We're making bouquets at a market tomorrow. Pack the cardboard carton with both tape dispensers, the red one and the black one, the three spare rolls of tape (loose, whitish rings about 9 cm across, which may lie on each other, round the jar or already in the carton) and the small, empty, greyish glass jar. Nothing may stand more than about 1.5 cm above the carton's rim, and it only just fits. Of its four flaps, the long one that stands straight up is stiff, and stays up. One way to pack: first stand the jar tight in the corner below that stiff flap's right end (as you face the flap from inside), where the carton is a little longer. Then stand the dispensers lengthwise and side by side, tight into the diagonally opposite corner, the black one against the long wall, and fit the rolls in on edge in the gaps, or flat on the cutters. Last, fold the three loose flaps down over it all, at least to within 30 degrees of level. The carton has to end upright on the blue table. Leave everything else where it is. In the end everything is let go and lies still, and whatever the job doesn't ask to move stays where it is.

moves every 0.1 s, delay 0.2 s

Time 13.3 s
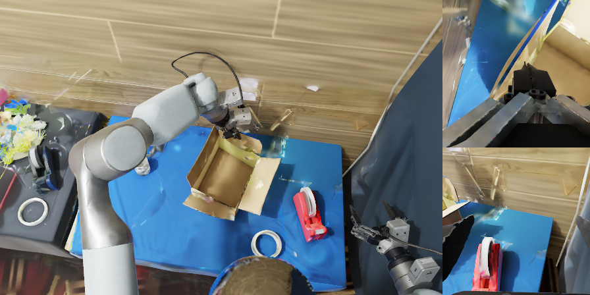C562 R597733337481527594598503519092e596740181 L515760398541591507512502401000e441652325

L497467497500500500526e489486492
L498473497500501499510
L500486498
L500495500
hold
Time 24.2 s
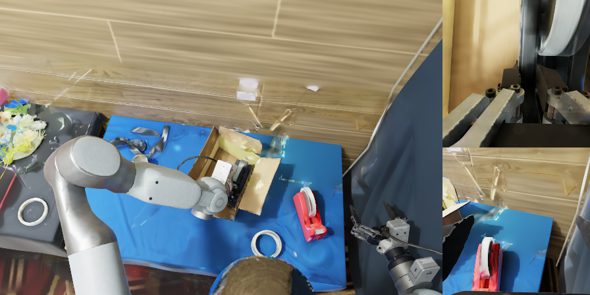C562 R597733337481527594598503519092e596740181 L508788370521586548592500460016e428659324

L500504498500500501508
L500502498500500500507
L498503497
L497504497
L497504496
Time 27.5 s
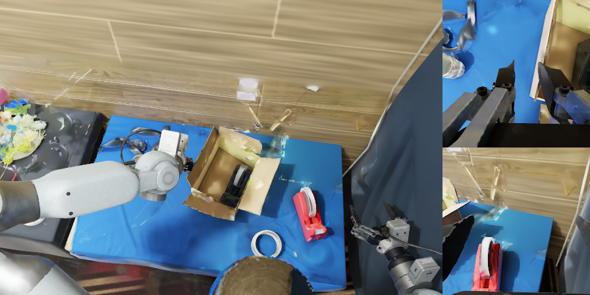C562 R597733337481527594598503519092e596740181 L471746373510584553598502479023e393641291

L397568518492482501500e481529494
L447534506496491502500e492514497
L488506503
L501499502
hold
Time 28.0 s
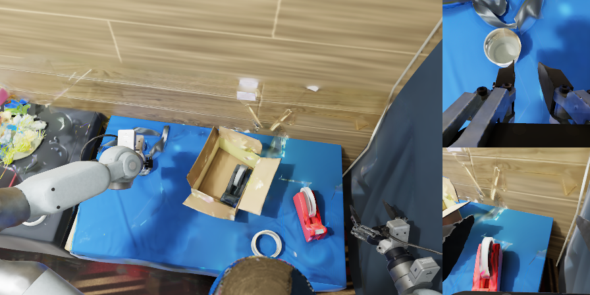C562 R597733337481527594598503519092e596740181 L437769380500589546600500499023e387650289

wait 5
R493508499499498499500e501498499
R474528496495493497500e504493495
R448555489490486494500e508486490
R425575476487479492500e511480487
R410584459486474493500e512476485
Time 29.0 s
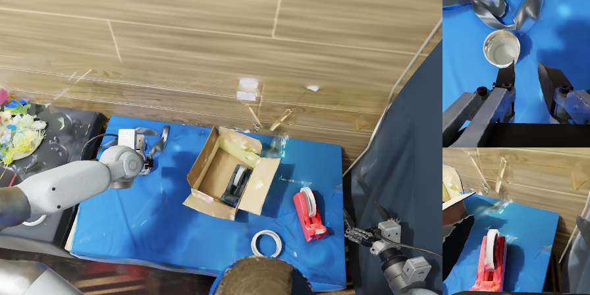C562 R591740335476532592597500525092e597738179 L437769380500589546600501499023e387651290

R406583444485473494500e512475486
R412572435486474496500e511477488
R428552439490478498500e509481491
R454531457494485499500e506487494
R481514480497494500500e503495498
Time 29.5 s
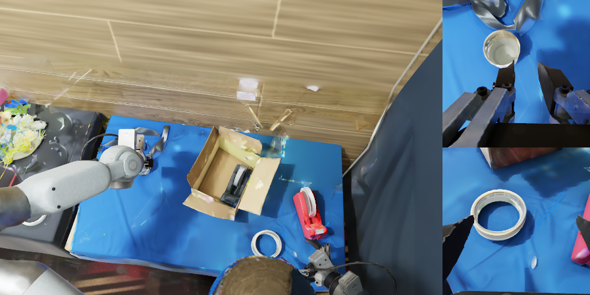C562 R550777311447554565577498564092e602728174 L437769380500589546600501499023e387651290

R496503495
hold
hold
hold
R494503504500500500460
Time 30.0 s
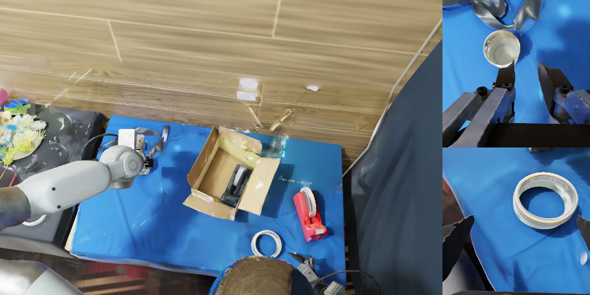C562 R542783303442557558571500571092e603726173 L437769380500589546600501499023e387651290

R488505508500500500460
R485505511500500500460
R485505511500500500462
R485505511500500500475
R486506510500500501485
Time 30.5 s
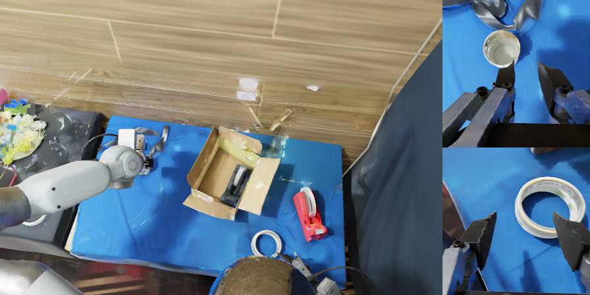C562 R538785306442557558571500571049e603729176 L437769380500589546600501499023e387651290

R486511512500500501495
R486518513
R488519512
R490518509
R495510505500500500471
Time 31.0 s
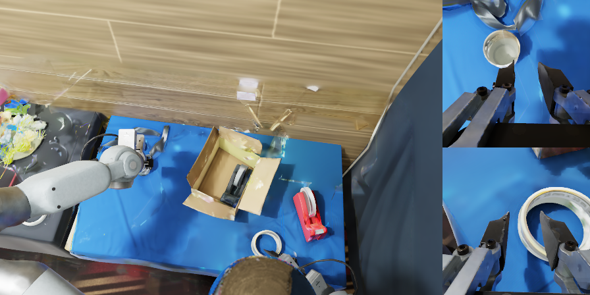C562 R530790312442557558571500571029e601737182 L437769380500589546600501499023e387651290

R498503502500500500471
R500500502500500500480
R500500501500500500494
R500501500500500500494
R500501500500500500494
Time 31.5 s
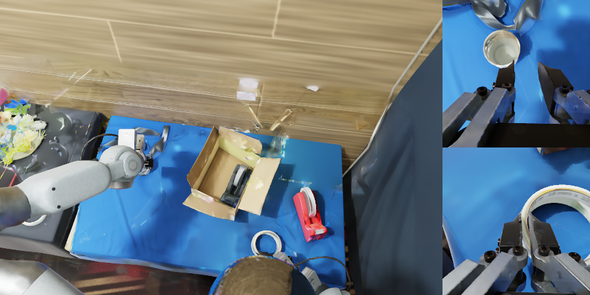C562 R529793313442557558571500571007e600740184 L437769380500589546600501499023e387651290

R500486500
R500471500
R499453501
R499446501
R499442501
R500441502e518498513
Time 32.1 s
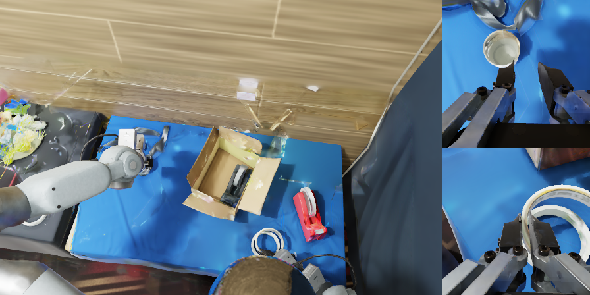C562 R529782313442558557571501570007e603738185 L437769380500589546600501499023e387651290

R500450502e561469529
R500460503
R500483498501498497494
R499493499e517487510
Re508493505
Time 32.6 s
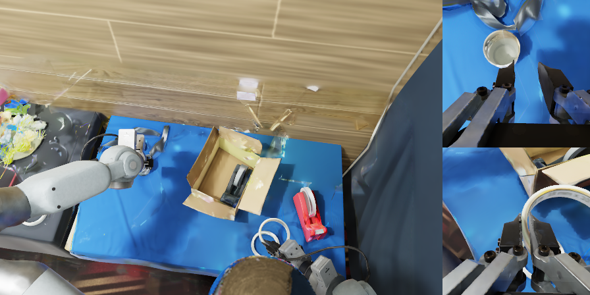C562 R529759314442557558571501570007e620729194 L437769380500589546600501499023e387651290

hold
hold
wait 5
R502500501e501499501
R508502504502500497494e504496502
R518505509504500492494e508491503
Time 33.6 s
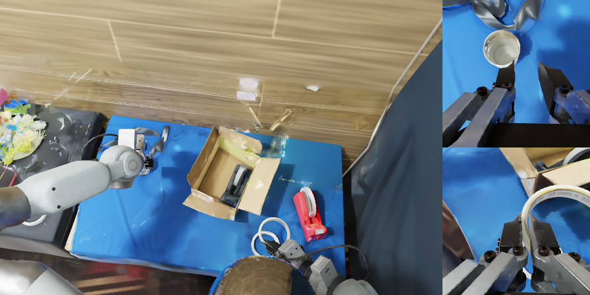C562 R529758313442557558571500571007e624726196 L437769380500589546600501499023e387651290

R527508514506500488494e512487505
R535507519509499485494e515481506
R541506522511498481494e518476507
R544503525513496478494e520472510
R545498528515494476494e521468513
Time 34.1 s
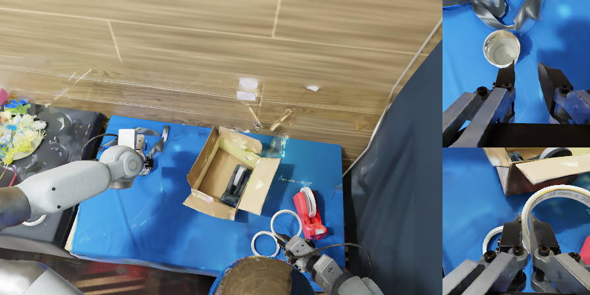C562 R540760320452559565567478571007e629719199 L437769380500589546600501499023e387651290

R545493529516492474494e522464515
R541488531517489472494e522461519
R535483532518485470494e521459524
R527479532518482468494e519456528
R517478531518479467494e517455532
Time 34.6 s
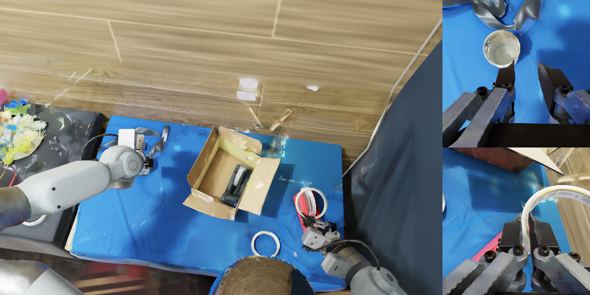C562 R560756335466555576535432565007e639702207 L437769380500589546600501499023e387651290

R506478529517476467494e514455536
R498480527516473466494e510455539
R489482525516471465494e506455543
R481488521514470466494e502458547
R477491518513469466494e498459548
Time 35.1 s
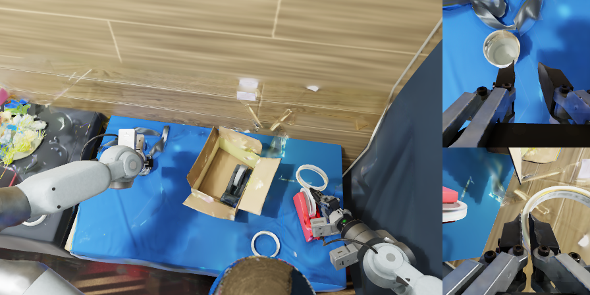C562 R563744349462549578463414536007e646680224 L437769380500589546600501499023e387651290

R473496517513468465494e493462550
R471500515512468466494e489466552
R470504513511469467494e485469552
R471505514511470468494e482473551
R471506514511471469494e479477550
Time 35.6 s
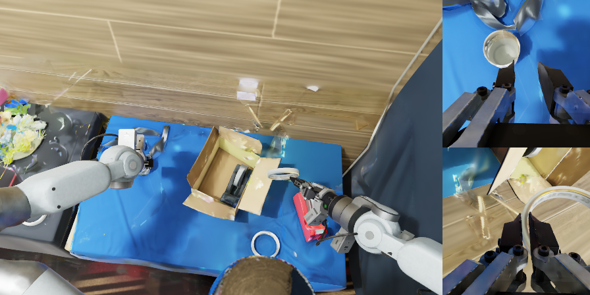C562 R548742356452558566414453480007e643661249 L437769380500589546600501499023e387651290

R472506515511473471494e476480548
R471504515511475473494e474484545
R471503516511477475494e474488542
R471501517512479478494e473491538
R472499517511482481494e474493534
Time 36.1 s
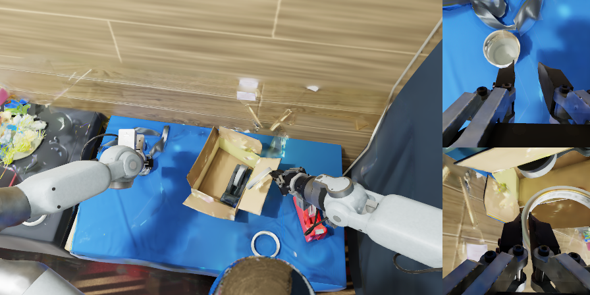C562 R533745362457571556426507433007e631650273 L437769380500589546600501499023e387651290

R473498515510484483494e475495530
R474496514510486486494e478497526
R477496512509489489494e481498521
R481496510507492491494e484499516
R486496508505494494494e488500512
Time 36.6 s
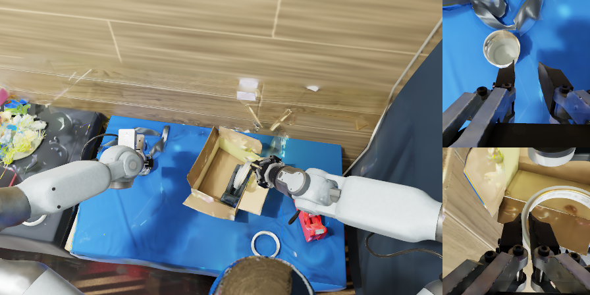C562 R520745369463573558457541420007e619647288 L437769380500589546600501499023e387651290

R491496506503496497494e494500506
R497498504e498500502
R499498503
R500499502
R500499502
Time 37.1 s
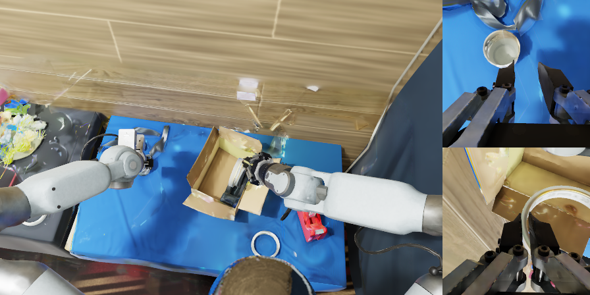C562 R515744371464572559467549419007e615647292 L437769380500589546600501499023e387651290

R500499502
R500499502
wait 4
R489510503
R479520507
R484517504
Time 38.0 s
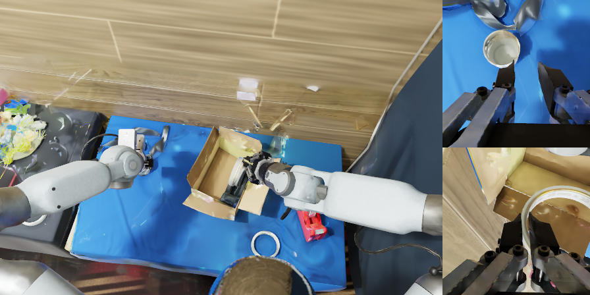C562 R514744372464572559466549420007e614647293 L437769380500589546600501499023e387651290

R485516506500501500494
R480519510e474505521
R473527508e468509525
R486517507
R487517507499501500494
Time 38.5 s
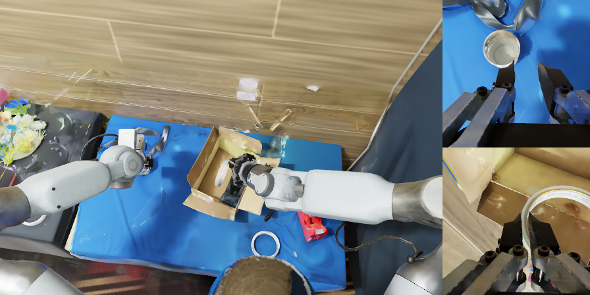C562 R504754374463572559466549420007e604652303 L437769380500589546600501499023e387651290

R482520509
R477523508
R484524506
R489525505
R494529502
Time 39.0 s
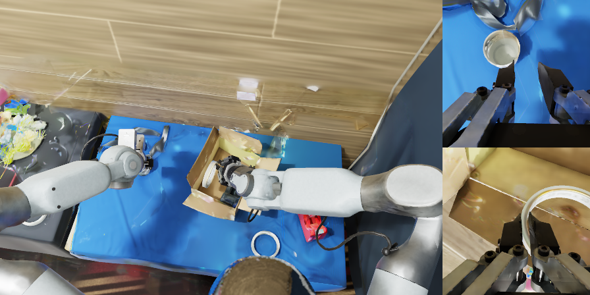C562 R494764377464572559466548419007e594659311 L437769380500589546600501499023e387651290

R497530501
R498529501e497528506
R498528500e499531505
R495525501
R493520505
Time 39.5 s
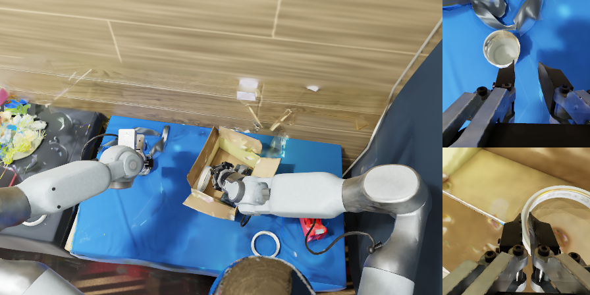C562 R490777378463572559466549420007e588669315 L437769380500589546600501499023e387651290

R494510505501501500514
R499504503501501500511e500508500
R501500501500501500509
R502500501
R503500501
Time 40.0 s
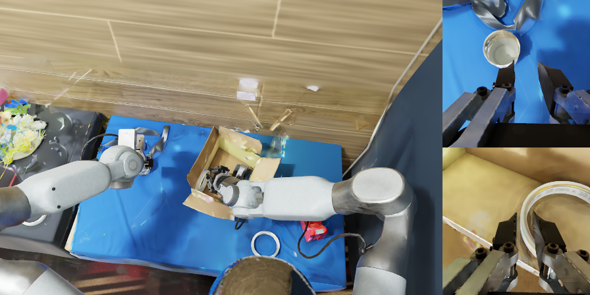C562 R488784379464572559465549420015e586676316 L437769380500589546600501499023e387651290

R503500501
R503500501
R506490492
R510479485
R506462485
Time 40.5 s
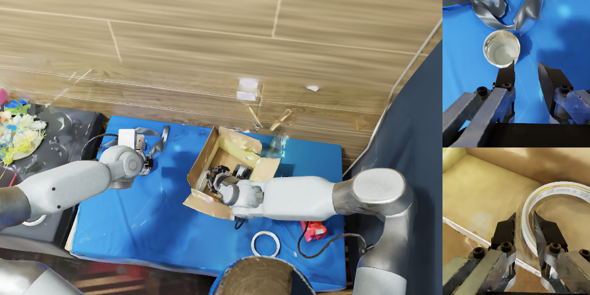C562 R489783379464572560464548420016e587676316 L437769380500589546600501499023e387651290

R502452489
R499442495501499501540
R499440495501499501540
R498447496501499501540
R498456496500499500532e500461488
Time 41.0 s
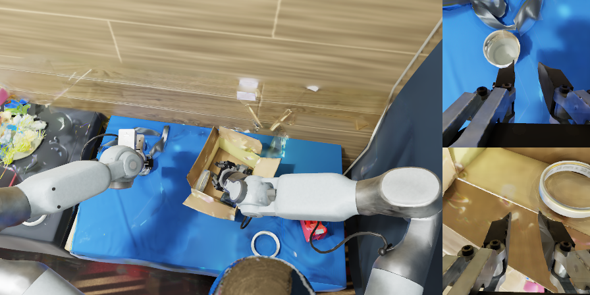C562 R492763374465572560464548420035e595664311 L437769380500589546600501499023e387651290

R499477497500499500521e496472493
R498490500502499500511
R499503497
R498502497
R498501498
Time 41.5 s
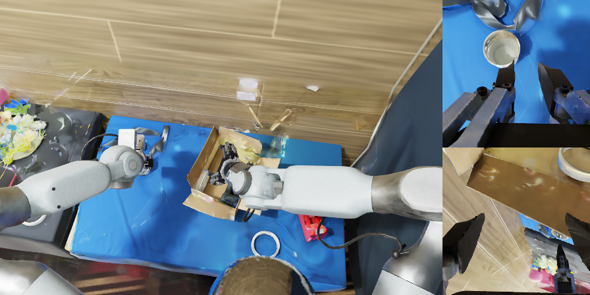C562 R493749374464571560464549421076e596652307 L437769380500589546600501499023e387651290

R498500498
R498500499
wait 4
R510501501499502500500e504498497
R538502505496509499500e516493489
R577504507493519499500e532488476
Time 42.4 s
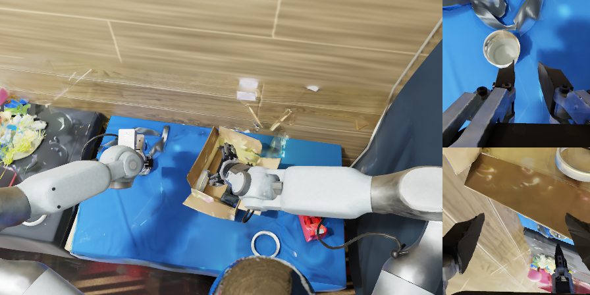C562 R492749373464572560464549420076e598651306 L437769380500589546600501499023e387651290

R608504504491527500500e546486462
R624507490489531502500e554487451
R625509473486534504500e556491441
R613513455484535508500e553497436
R591514444485533511500e548504434
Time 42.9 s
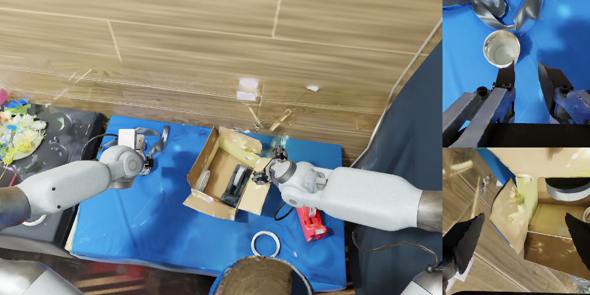C562 R537753372487581557433535435076e615647291 L437769380500589546600501499023e387651290

R567516438485530512500e540510437
R543515441486524513500e531514445
R523512453490517511500e522514457
R511507471494510507500e513510474
R503502488497504503500e505504489
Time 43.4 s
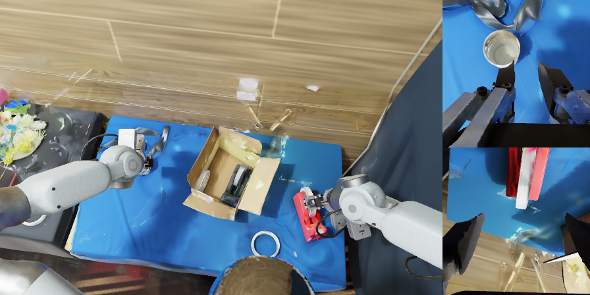C562 R574760346495593536404505473076e636650263 L437769380500589546600501499023e387651290

R502499498
hold
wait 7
R498514504
R497527508
R496536508499499500500
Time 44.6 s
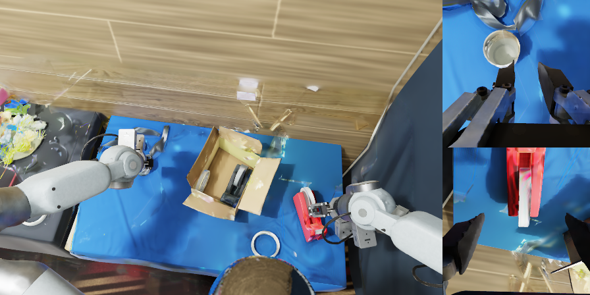C562 R576762341493594533402500479076e638652259 L437769380500589546600501499023e387651290

R496536510
R497534509e487501530
R497532509e487503529
R499532509
R499528507
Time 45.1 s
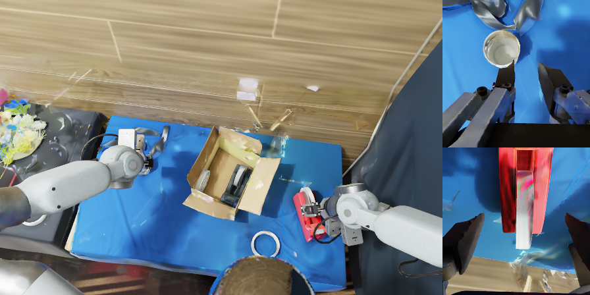C562 R574777346492594534402500478076e634654271 L437769380500589546600501499023e387651290

R498521506
R498511504500499500460
R498504501500499500460
R498501500500500500460
R500501500500500500460
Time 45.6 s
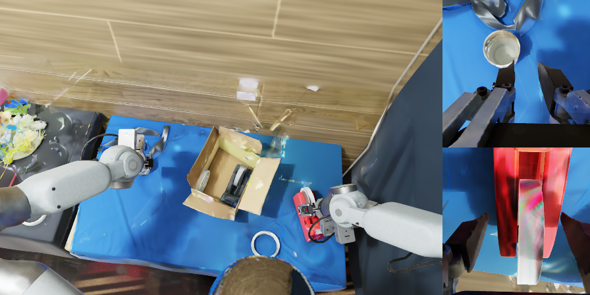C562 R574787349492594533402500478062e631657279 L437769380500589546600501499023e387651290

R500501500500500500460
R500501500500500500460
R500485500
R500469500
R496450504
